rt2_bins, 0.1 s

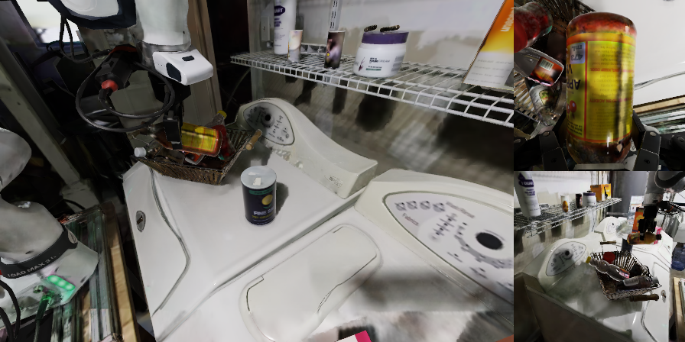R 368 -52 209, -7 26 -96, -42 -88 -21, 71. Camera 277 -535 440, 43 67 -61, 82 -57 -4

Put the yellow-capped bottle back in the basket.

0 132 138 125 130 133 124 166
